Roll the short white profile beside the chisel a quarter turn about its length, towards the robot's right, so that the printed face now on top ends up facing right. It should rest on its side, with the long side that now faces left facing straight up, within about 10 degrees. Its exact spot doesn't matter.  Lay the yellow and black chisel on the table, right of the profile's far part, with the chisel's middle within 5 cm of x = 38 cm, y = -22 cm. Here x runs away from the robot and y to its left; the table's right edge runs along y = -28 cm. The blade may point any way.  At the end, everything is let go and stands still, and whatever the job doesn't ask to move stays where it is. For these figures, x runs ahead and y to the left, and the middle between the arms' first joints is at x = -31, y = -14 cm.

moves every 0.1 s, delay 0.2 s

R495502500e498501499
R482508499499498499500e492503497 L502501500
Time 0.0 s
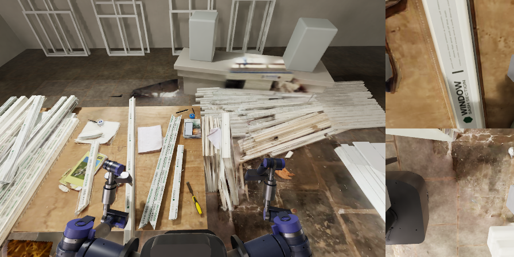C550 R612797367502600502600498500090e619783309 L375799362502600499600498501090e368784305

R465514499500496498500e484506495 L502501500
R447519498501494498500e476509492
R431522495502492498500e470510490
R418523490503490498500e466510488
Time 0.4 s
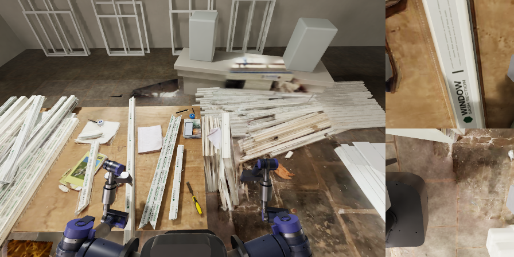C550 R599801367504600504600496504090e614785307 L375799362502600499600498501090e368784305

R408522483504488499500e464510486
R402519476505488501500e463508485
R400515469506488502500e464507484
R402511463507487503500e466505484
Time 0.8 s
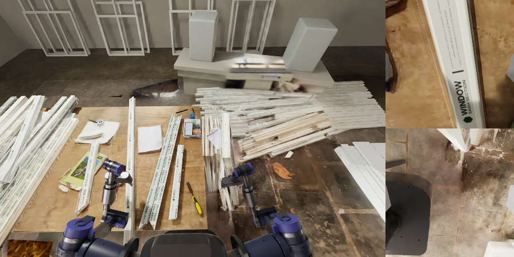C550 R561811361504599512598494518090e600789301 L375799362502600499600498501090e368784305

R409506458507488504500e469504484
R421502457506489505500e472502485
R435500461504490505500e477501488
R453499468503493504500e483500492
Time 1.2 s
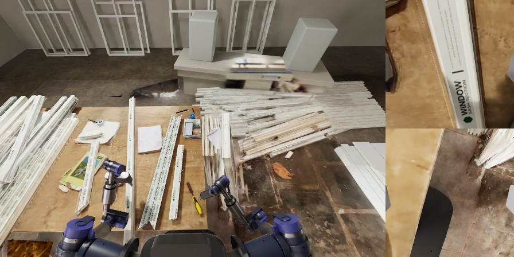C550 R523814345494597523594498534090e588791295 L375799362502600499600498501090e368784305

R474500479501496502500e490500495
R491501491e496500498
R500501498
R502501499
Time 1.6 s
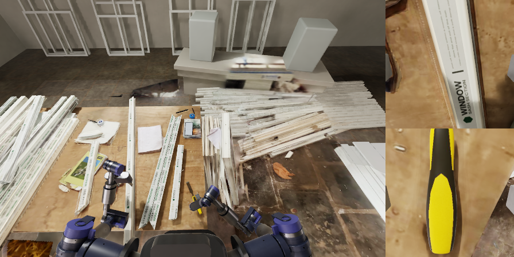C550 R509813336488596525592501540090e583791292 L375799362502600499600498501090e368784305

R502501499
R502501499
R502501498
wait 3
R499504502500500500488
R497508504500501500488
R497510504
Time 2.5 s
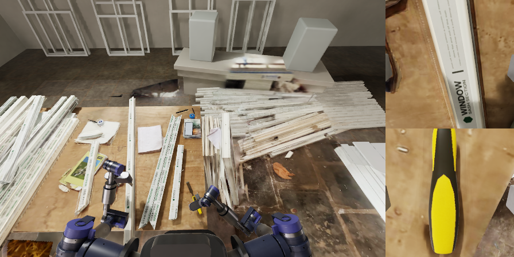C550 R509814336488596525592501540083e582791292 L375799362502600499600498501090e368784305

R497510504
R497510503500500500483
R498510503500501500483
R498511503500501500494
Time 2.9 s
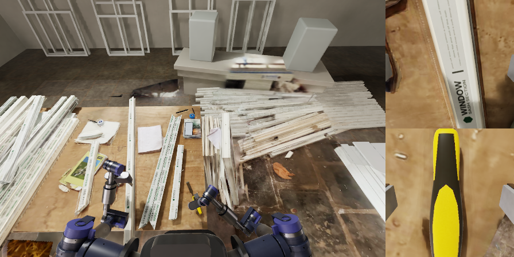C550 R507817338488596525592501540074e582791292 L375799362502600499600498501090e368784305

R498511503
R498511502
R498511503
R499506502500500500460
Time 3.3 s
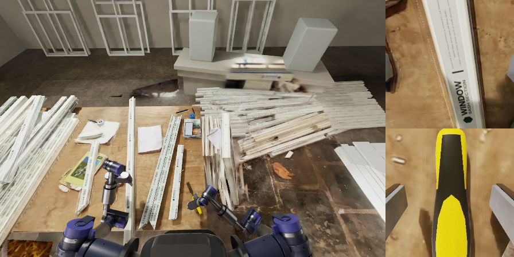C550 R506822339488596525592502539064e583791291 L375799362502600499600498501090e368784305

R500501500500500500460
R500500499500500500478
R500500500500500500492
R500500500500500500492
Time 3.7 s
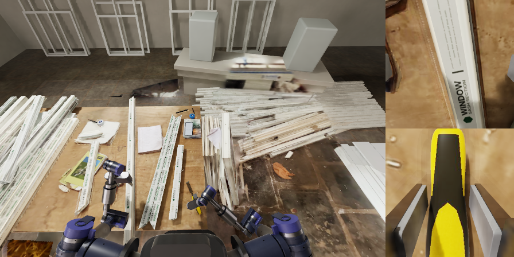C550 R506823340488596525592501539032e584792291 L375799362502600499600498501090e368784305

R500501499500500499492
R500494500
R500488500
R500486500
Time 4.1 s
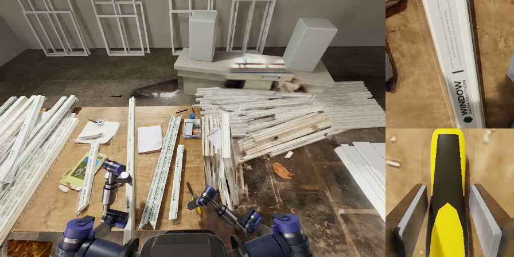C550 R506823339489596525592501539032e583791291 L375799362502600499600498501090e368784305

R500485500
R500485500
R500486501
R499486501
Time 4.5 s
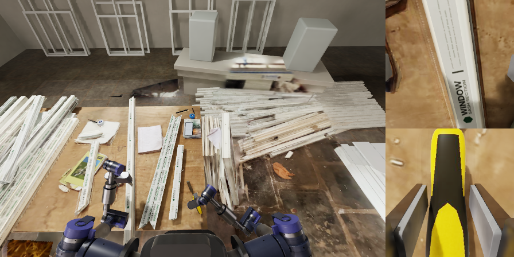C550 R507818339489596525592500539032e582791293 L375799362502600499600498501090e368784305

R499485500
R499490500
R499496501e502499506
Re504499505
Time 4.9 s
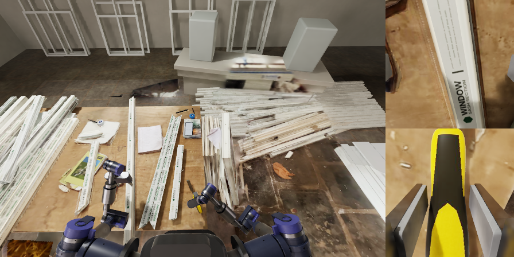C550 R506812340489596525592500538032e579789295 L375799362502600499600498501090e368784305

hold
hold
hold
R500501504e501500502
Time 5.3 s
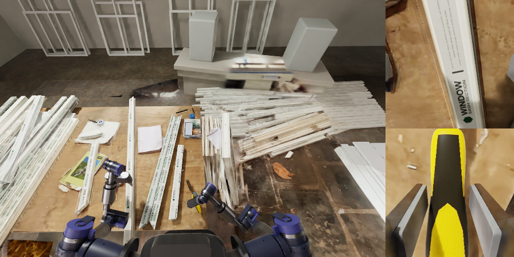C550 R505812340489596525592501539032e578788298 L375799362502600499600498501090e368784305

R498504517500501500490e500497509
R496507534501503499490e498493519
R496509550501504498490e496488528
R496509562501505498490e494484535
R498508571500507499490e493480539
R501505577500508499490e493476541
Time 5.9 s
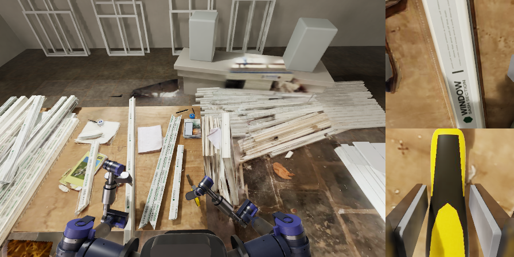C550 R504816358493596526594498534032e577784307 L375799362502600499600498501090e368784305

R504502580501508500490e493473542
R507499579501509501490e494471541
R510497575500509501490e494469538
R511495568500509501490e494469535
